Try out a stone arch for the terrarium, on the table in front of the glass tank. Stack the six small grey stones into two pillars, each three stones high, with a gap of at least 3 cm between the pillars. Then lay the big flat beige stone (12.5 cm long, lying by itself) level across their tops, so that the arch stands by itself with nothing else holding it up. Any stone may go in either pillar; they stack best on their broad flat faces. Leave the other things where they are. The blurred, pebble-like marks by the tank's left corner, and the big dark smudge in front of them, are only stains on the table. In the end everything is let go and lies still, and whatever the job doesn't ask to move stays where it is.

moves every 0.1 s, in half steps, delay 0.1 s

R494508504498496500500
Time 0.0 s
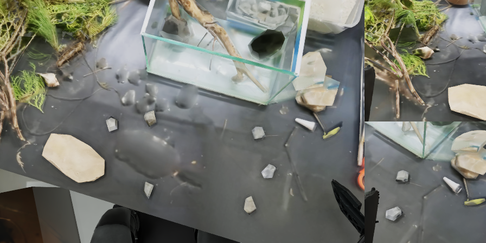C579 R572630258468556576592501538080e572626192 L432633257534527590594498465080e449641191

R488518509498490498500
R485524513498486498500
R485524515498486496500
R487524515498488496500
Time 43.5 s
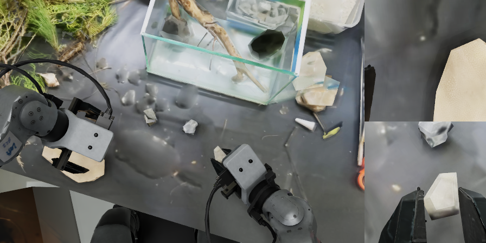C579 R526668268448564557574500567021e560639199 L473667269542589482460501409079e428614239

R489496513500490500490 L485502485500508502500
R489498513500492502490 L485502485500508502500
R489496515500492502490 L485504485500506502500
R491496514500492502490 L487504487500506502500
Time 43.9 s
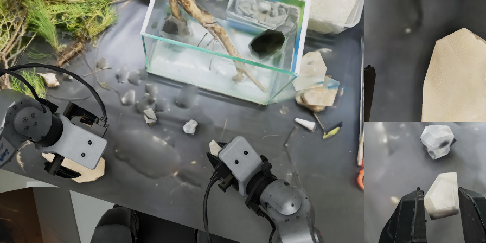C579 R525668271446564555571500570021e561640203 L471667267540590481456501410079e427613237

R491496512500492500490 L489502487
R493496512500494500490 L487502487498504502500
R492496510 L489504487498504502500
R492496510500494500490 L489504489
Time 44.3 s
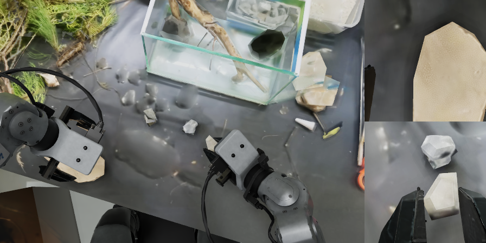C579 R524668272444564553569500572021e562641206 L469667266539590480453501412079e426612236

R492494510502494502490 L489504489498504502500
R492494510502494502490 L489504489
R493494512 L489504489498504502500
R491492514 L489504487
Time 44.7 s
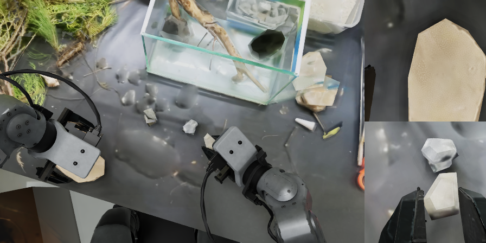C579 R523668273443564551568501574021e562641208 L468668265538590480452501413079e426612235

R493492512 L489504487
R493494512502496500490e507498518 L489504487
R493494512e505498520 L489502489
R491494512 L491502488
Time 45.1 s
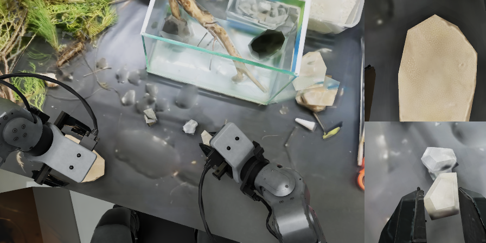C579 R521668275442564550566501575021e562641210 L466668264537591479451500413079e425611234

R495494512 L494502490
R494494510 L496502492
R496494506 L498502494
R496492506 L498502494
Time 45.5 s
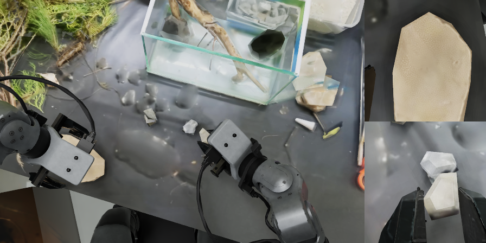C579 R521668275442565550566501575021e562641212 L466668263537591479450500413079e425610234

R498492506 L498502496
R498492506 L498502494
R498492506 L498502496
R500494506
R500496504
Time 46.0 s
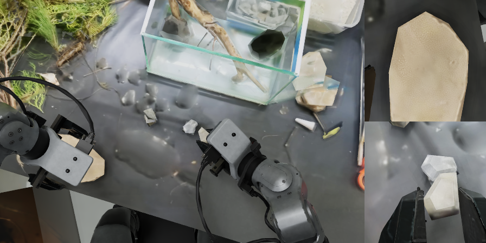C579 R520668276442564550566501575021e562641212 L465668262537591479451500413079e425610234

hold
hold
L496508506500502500500
L491516510
L489522515
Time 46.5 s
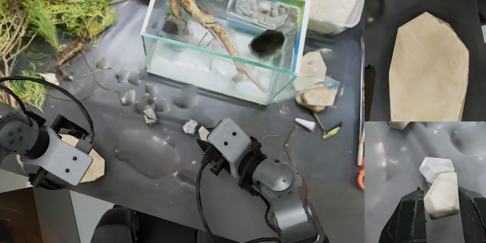C579 R521668276442564550566500575021e562641212 L465669263538590479451500413079e425611234

L487522515
L489524513
L491526510500504502500
L492530506
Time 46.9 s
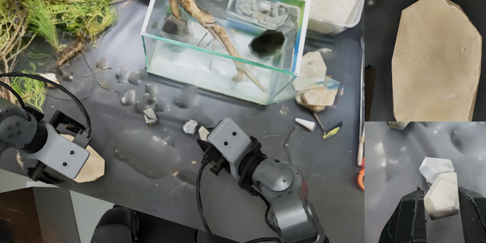C579 R521668276442564550566500575021e562641212 L463673265537590478450500413079e426614235

L496530502
L496526500
L498524502
L500514502
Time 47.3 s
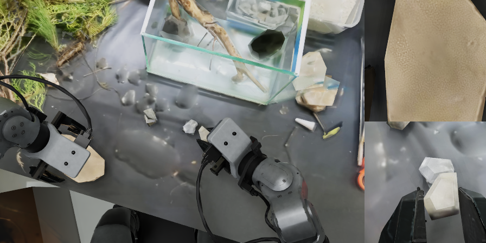C579 R520668276442564550566500575021e562641212 L463678266537590478449499414079e428616236

L500508500
L500502500502500502460
L500502500502500502460
R494500504 L500502500502500500460
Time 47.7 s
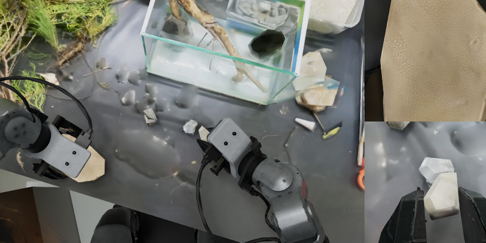C579 R520668276442564550566500575021e562641213 L463679266536591478450500414067e428617236

R487500511 L500502500500502500460
R483502515 L500502500500502500460
R485508513
R485510511 L500490500
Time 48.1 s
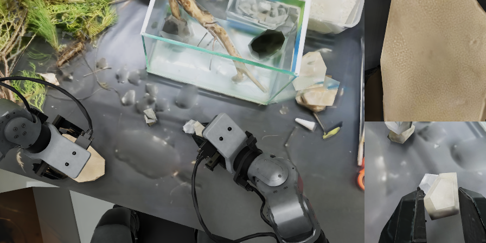C579 R517666279440562551565500576021e560642215 L463679266537590478449500414067e428617236

R485510511 L502476500
R488514509 L506466502
R490516508 L512460507
R496520504 L521462511502498498490
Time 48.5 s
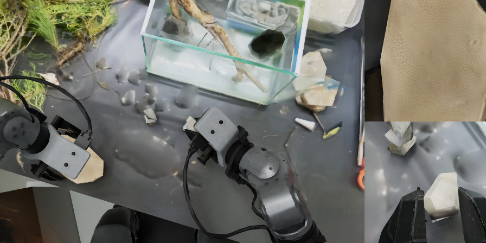C579 R515667281441563550565501576021e559643218 L463675265536591478449499414067e427615236

R498520502 L523466513
R500516500 L527470513502494498490
R500512498 L529472515502494498490
R502508498 L533476514502494496490
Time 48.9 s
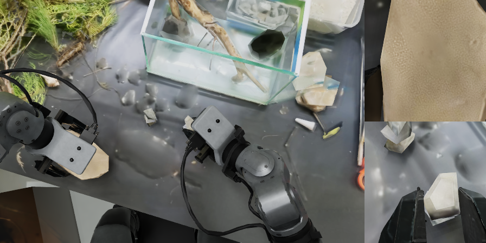C579 R514669281441563550565501576021e558643218 L466671267536591479452498412067e428614237

R502508498 L535480516502494498490
R502506498 L537482516502494498490
R502506498 L537482516502494498490
R502506498 L535482514502494498490
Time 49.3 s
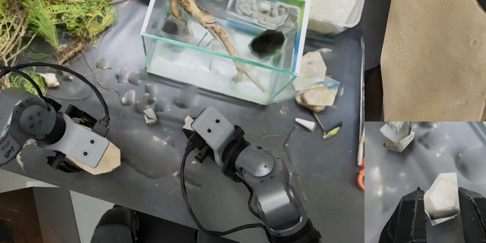C579 R514670281441563550565501576021e558643218 L472669269537591481455499411067e429615240

R502504498 L533482514502494498490
R500502500500500500521 L535482514
R500500500500500500521 L535480516500496498490
R500498500500500500517 L535482514500494498490
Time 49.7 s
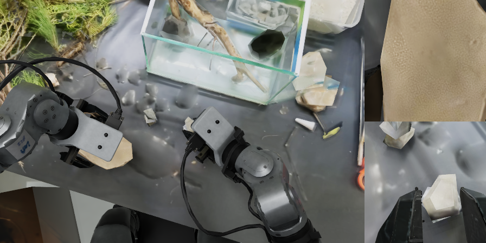C579 R515670281441563550565501576039e558643218 L477668271538591482458499409067e431616242

L533482512500494498490
R504490496 L533484512502494498490
R508480494 L535482514
R515474489 L535482514502494498490
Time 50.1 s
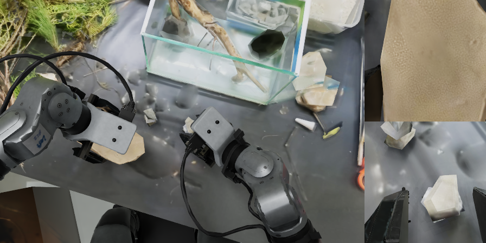C579 R515669281442563551566500575041e558643217 L482666273538591483462498407067e434616246

R521476487 L535482514
R521478485500498504500 L533482514502494500490
R523480485504498508500 L535480516502496498490
R525482485509496514500 L533482516502494500490
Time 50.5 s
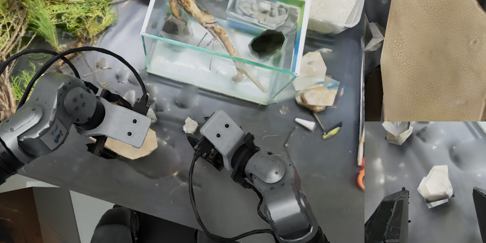C579 R519666278441563551566500575041e561642214 L488664275539591484466499406067e437617249

R525482487515492517500 L533482516502494498490
R525482489517490519509 L533482516502494500490
R528486491517492519509 L533482516502494498490
R528486491517492519512 L533482516502494498490
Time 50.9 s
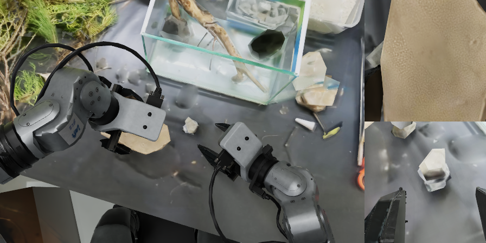C579 R523664275433553552562501578049e563640207 L493663277539591485469498405067e441617252

R527488489515492517508 L531484519502494498490
R520488493511494511505 L523486515
R520490493511496511509 L521488513502496500490
R522492493509496514508 L521488513
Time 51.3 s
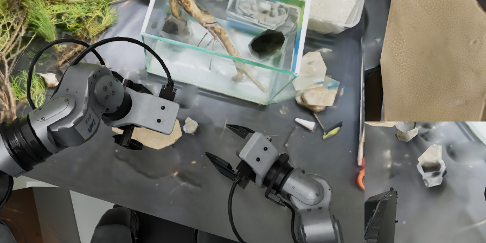C579 R526663274427544553559500581060e564638202 L497662279540591486472498404067e445618254

R524494491509496514505 L527488513504498498490
R520492493509496514509 L521490515504496498490
R518492491509498512508 L521492515
R518494491507498512500 L521492515504498500490
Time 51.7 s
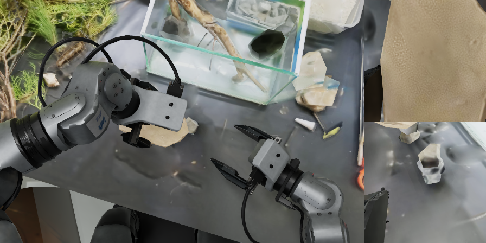C579 R529663272423536553557500582071e564638201 L500662280540591487474497403067e447618256

R518494493507498512500 L521492513
R518494495507498512508 L517492513504498500490
R516494495504498510508 L515492513
R516492495504500510505 L515492513
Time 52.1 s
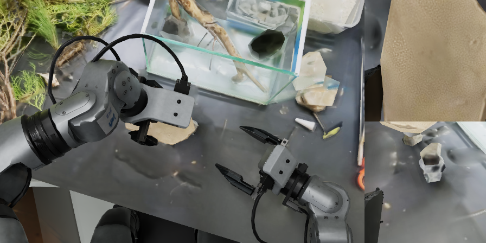C579 R532663271420531552555500584078e563638200 L502663280540591487476497403067e450618257

R514492495504500508500 L515492511506500498490
R514494497504500508500 L515494511506498498490
R514496495504500508500 L515494511
R512496497502500506500 L512492507
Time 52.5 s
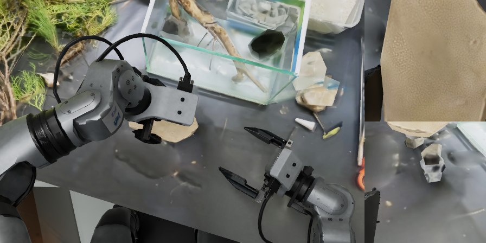C579 R533663270419527551553500585079e563638200 L504663281541591488478498403067e451619257

R512492497504500506500 L508494510
R514492497504500508500 L510494509
R516494497504500508500 L512496509
R514494497504500508500 L514496507
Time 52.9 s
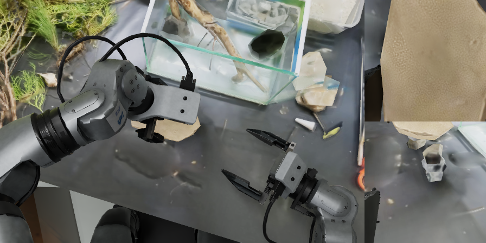C579 R534662269417523551552500585079e563638200 L505664282540591488478497402067e452619257

R514494497504500508500 L514496509
R516492497504500508500 L514496509
R514494497502500508500 L512496509
R512494499502502506500 L510492508
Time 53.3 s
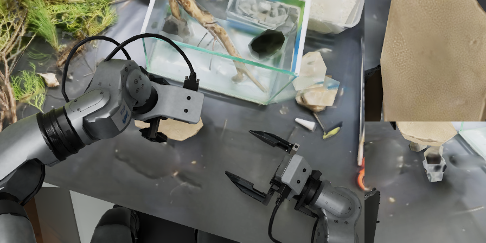C579 R535662268416520550551500586079e563639201 L506665282540591489479497402067e453620258

R508494502 L508490506
R508494502 L508490506
R506494502 L508490506
R506494502 L506490506
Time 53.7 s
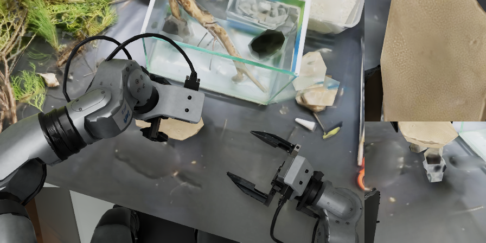C579 R536662268416519550551500586079e563639201 L506666282541591489478498402067e454620258

R506496502 L506490506
R504500500 L504492504
L502494502
hold
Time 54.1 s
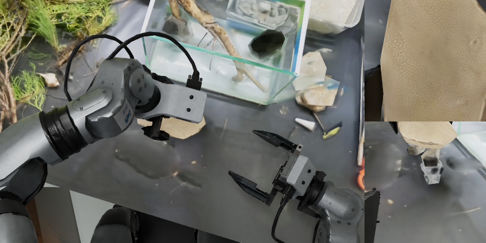C579 R536661268416518551552500585079e563639201 L507665283541591490477499403067e454619258

hold
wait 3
L500504498
L502510498
L500514496
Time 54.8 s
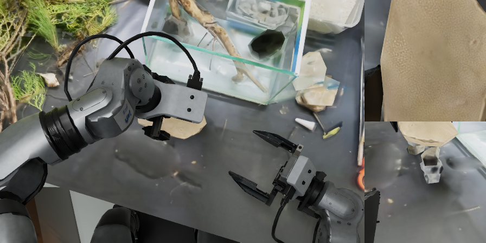C579 R536661268416518551552500585079e563639201 L507664283541591490477500403067e454619258

L500520496
L500518496
L500514498
L500510496
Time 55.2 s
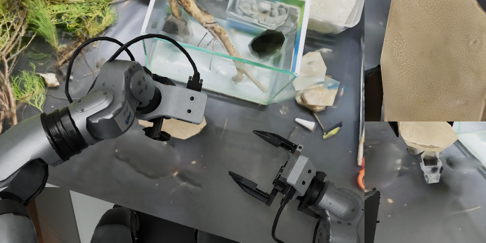C579 R536661268416518551552500585079e563639201 L508666283541591491477500403067e454620258

L498510496
L498510494
L500508496
L500506498
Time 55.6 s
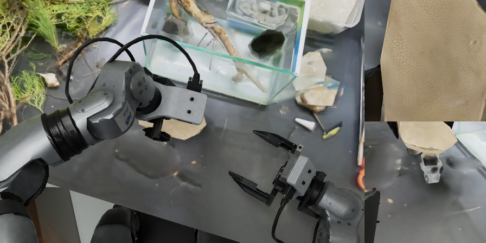C579 R536661268416518551552500585079e563639201 L507667283541591490477500403067e454621258

hold
L500502498500500500514
L500500498500500500514
L500500498500500500512
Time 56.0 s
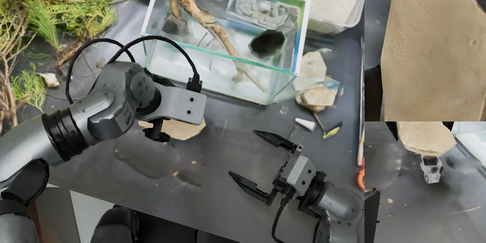C579 R536661268416518551552500585079e563639201 L507667283541591490477500403078e454621258

hold
L494492500
L488484503
L484476505
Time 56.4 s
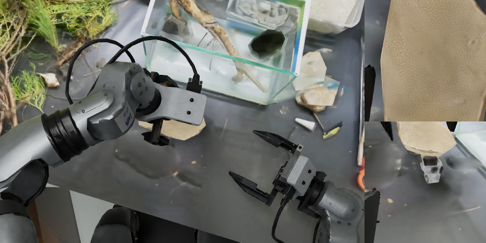C579 R536661268416518551552500585079e563639201 L507667283541591490477500403079e453620258

L486472505
L486472503
L484472503
L482474505
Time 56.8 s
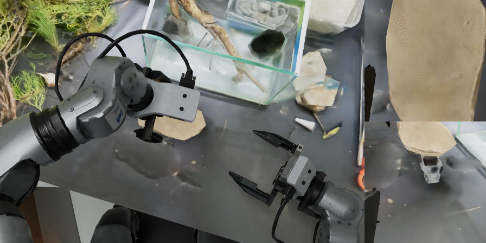C579 R536661268416518551552500585079e563639201 L504662284541591491477500403079e451618257

L482474507
L482476505
L482474505
L480476505
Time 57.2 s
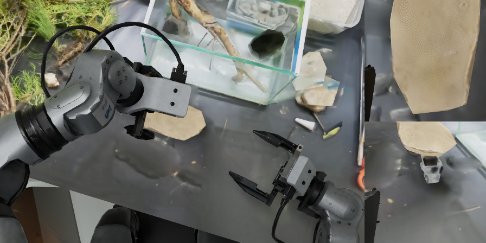C579 R536661268416518551552500585079e563639201 L500659284540591490478500402079e448616257

L480476507
L480476507
L480476507
L486482505
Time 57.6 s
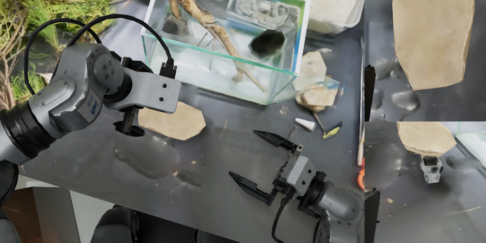C579 R536661268416518551552500585079e563639201 L496656285540591490478500403079e446614256

L494488502
L500492502
L500494502
L500494502
L500494502
L500496502
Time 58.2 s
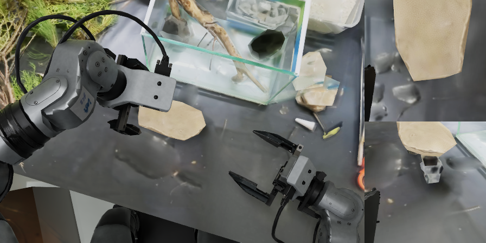C579 R536661268416518551552500585079e563639201 L495655286541591490477500403079e445613256

hold
hold
hold
hold
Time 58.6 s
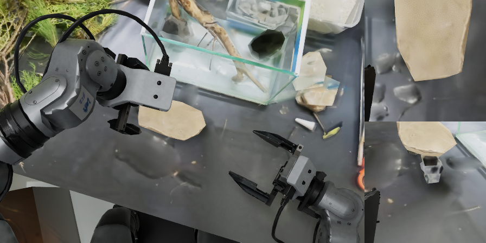C579 R536661268416518551552500585079e563639201 L495655286541591490477500403079e445613256

hold
hold
hold
hold
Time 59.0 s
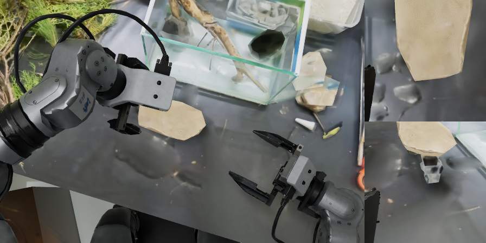C579 R536661268416518551552500585079e563639201 L495655286541591490477500403079e445613256

hold
hold
hold
hold
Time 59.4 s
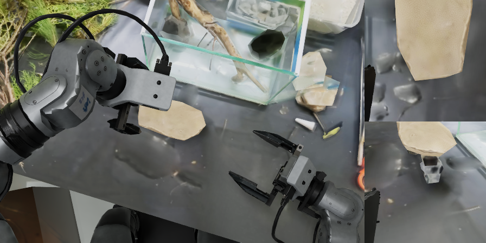C579 R536661268416518551552500585079e563639201 L495655286541591490477500403079e445613256

done
